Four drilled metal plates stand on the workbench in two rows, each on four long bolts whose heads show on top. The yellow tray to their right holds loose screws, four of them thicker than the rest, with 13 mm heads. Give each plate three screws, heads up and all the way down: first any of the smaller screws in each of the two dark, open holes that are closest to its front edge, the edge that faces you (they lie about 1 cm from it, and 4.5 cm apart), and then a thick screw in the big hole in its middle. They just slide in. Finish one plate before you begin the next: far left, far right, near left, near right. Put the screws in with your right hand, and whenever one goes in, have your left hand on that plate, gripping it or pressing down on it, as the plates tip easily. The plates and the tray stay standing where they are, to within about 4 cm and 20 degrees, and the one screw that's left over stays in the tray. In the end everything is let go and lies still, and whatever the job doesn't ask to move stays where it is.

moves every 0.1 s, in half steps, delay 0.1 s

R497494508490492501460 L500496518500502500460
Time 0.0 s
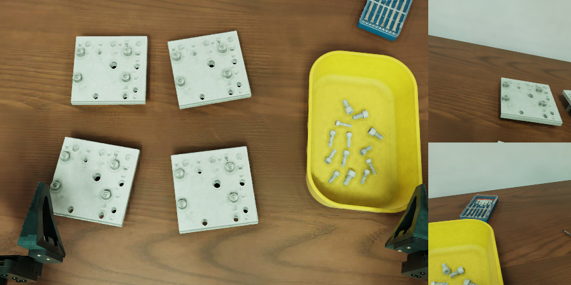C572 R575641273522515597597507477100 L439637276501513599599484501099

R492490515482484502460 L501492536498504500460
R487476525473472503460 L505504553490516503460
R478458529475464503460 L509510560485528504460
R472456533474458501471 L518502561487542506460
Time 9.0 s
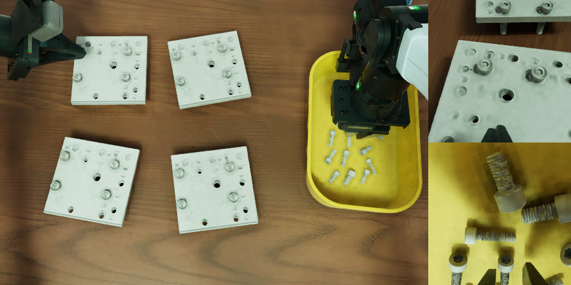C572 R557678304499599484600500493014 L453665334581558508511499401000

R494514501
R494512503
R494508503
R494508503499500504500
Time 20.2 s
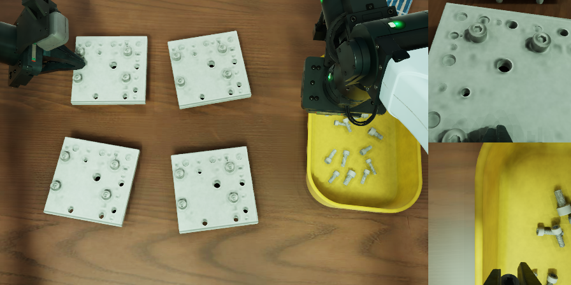C572 R541659311501598521600500496009 L451672333577563505510495401000

R425460506528478502500 L501514496496500499500
R422460510530478502500 L501520494
R428460509528480504500 L501522494
R427462507528480504500 L499526494494500501500
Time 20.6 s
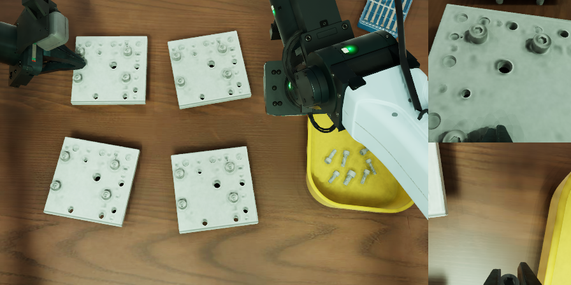C572 R527658314497594534600500509009 L451672333578563505510495401000

R424464508530480506500 L499530492492500501500
R429464507528480506500 L497532490492500501500
R427464505528478506500 L497532492492500503500
R424464508527478508500 L495532489493502505500
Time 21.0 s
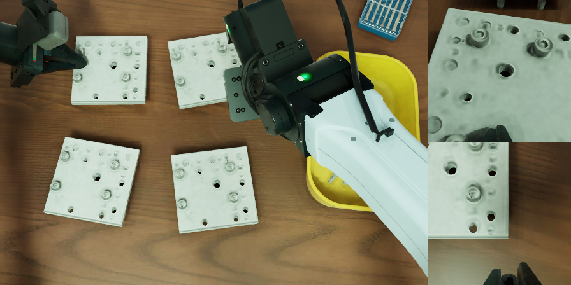C572 R515658316491589545598500520009 L452672333579561505510495401000

R429466507525480507500 L495532491493502505500
R425470506525478507500 L493532491493502507500
R421478506525478507500 L493532491493500507500
R427486505521478507500 L493532489493502507500
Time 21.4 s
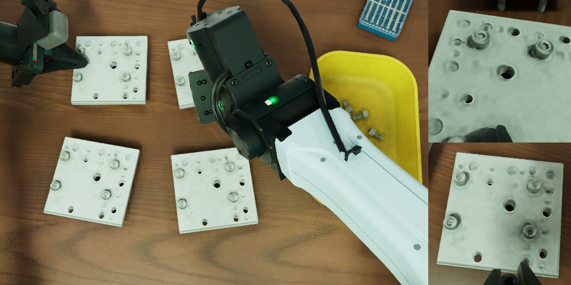C572 R500653319479578559594501533009 L452672334580560505510495401000

R425496503519478507500 L494532487491502507500
R423504502517478506500 L493532489493502507500
R427506501515478506500 L493532489493502507500
R423504500517476506500 L493532489493502507500
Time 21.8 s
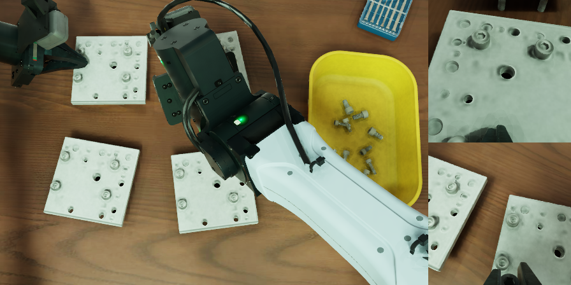C572 R488653322469570565590500543009 L452672334580560505510495401000

R419502502519474508500 L493532489493502507500
R422504498515476508500 L493532489493502507500
R418508494515474510500 L493532489493502507500
R410504497516472514500 L493532489493502507500
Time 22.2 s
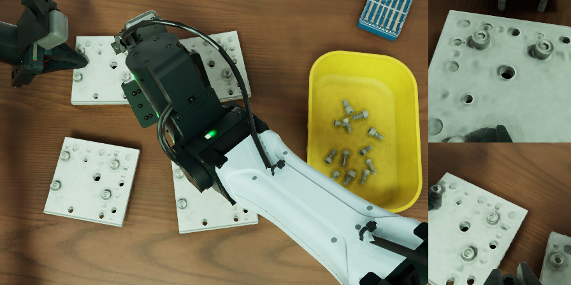C572 R476655324460560569586498552009 L452672334580560505510495401000

R416500497514472514500 L493532489493502507500
R419510490515472512500 L493532489493502507500
R422504492516472516500 L493532489493502507500
R429502489516474516500 L493532489493502507500
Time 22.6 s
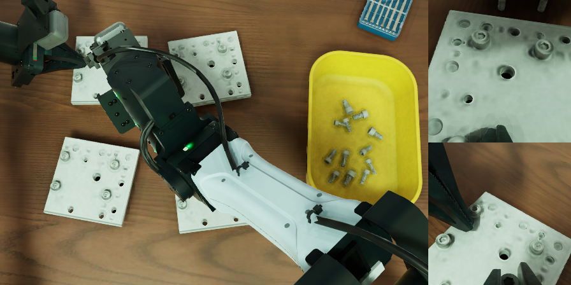C572 R466658324450551570580498559009 L452672334580560505510495401000

R447504487509478509500 L493532489493502507500
R464512485505482507500 L493532489493502507500
R472510486505486507500 L493532489493502507500
R475514487505488507500 L493532489493502507500
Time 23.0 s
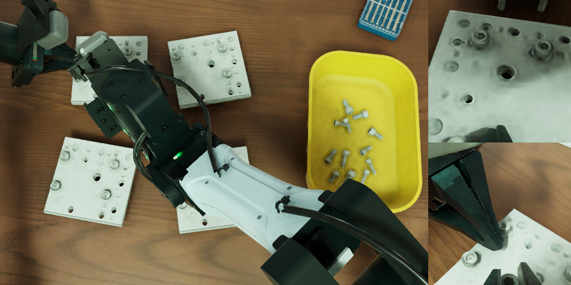C572 R461660324443544569577498564009 L452672334580560505510495401000

R480522483501488504500 L493532489493502507500
R482522484499488504500 L493532489493502507500
R482514484499488504500 L493532489493502507500
R482510484499488504500 L493532489493502507500
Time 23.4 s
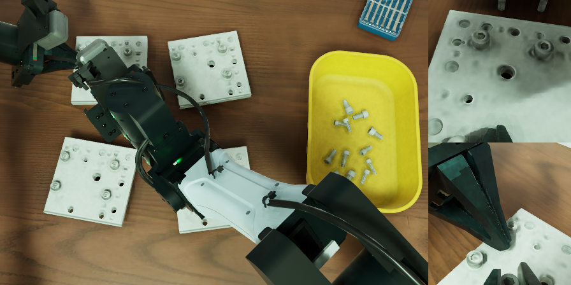C572 R460664324441542569575497566009 L452672334580560505510495401000

R480510481499488504500 L493532489493502507500
R480510481498488504500 L493532489493502507500
R482508484498488504500 L493532489493502507500
R486502486498490504500 L493532489493502507500
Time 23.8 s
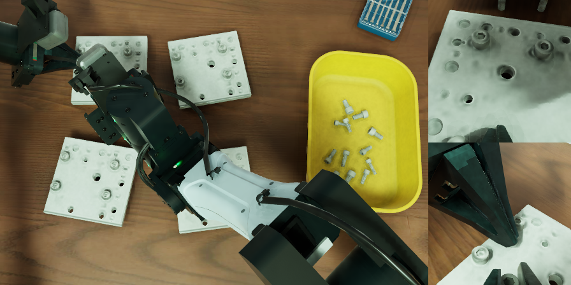C572 R459665323440542568574498567009 L452672334580560505510495401000

R488498486498490504500 L493532489493502507500
R487498488499492504500 L493532489493502507500
R487496488499492504500 L493532489493502507500
R489496489499492504500 L493532489493502507500
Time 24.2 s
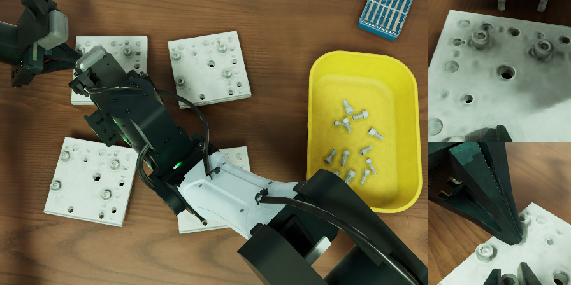C572 R458665323439542567573498568009 L452672334580560505510495401000

R489498491498494502500 L493532489493502507500
R491496493 L493532489493502507500
R494496497 L493532489493502507500
R496494499 L493532489493502507500
